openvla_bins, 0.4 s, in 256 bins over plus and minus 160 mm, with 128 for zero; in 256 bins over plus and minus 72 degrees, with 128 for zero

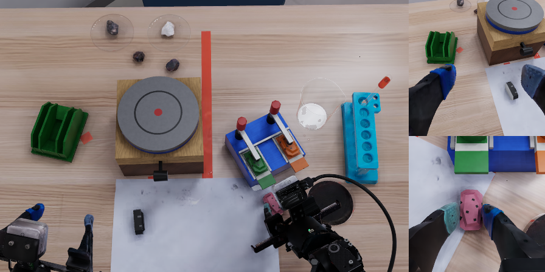R 128 123 899, -32 -32 89, 89 -43 17, 24. L -202 112 721, 21 -70 68, 97 20 -9, 67. Camera 901, 0 -36 -93

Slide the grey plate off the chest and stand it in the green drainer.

129 128 127 129 128 128 121 129 98 132 125 148 118 82
